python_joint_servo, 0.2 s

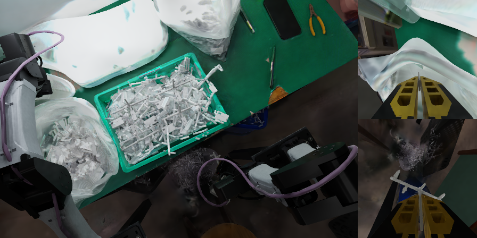R joints 88 107 16 9 12 -32, 40 -124 -112, 21 14 -97, 84 48 25, 4. L joints -9 144 132 -62 -34 8, 551 310 72, 32 51 -80, -12 -82 -57, 4. Camera 152 0 749, 15 -8 -99, -48 -88 0
right.servo_j([1.544, 1.861, 0.278, 0.159, 0.206, -0.560])
right.gripper.move(0.004)
left.servo_j([-0.165, 2.516, 2.305, -1.079, -0.586, 0.144])
left.gripper.move(0.004)

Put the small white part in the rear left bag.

right.servo_j([1.505, 2.166, 0.308, 0.481, 0.173, -0.602])
right.gripper.move(0.000)
left.servo_j([-0.167, 2.515, 2.296, -1.070, -0.583, 0.144])
left.gripper.move(0.000)
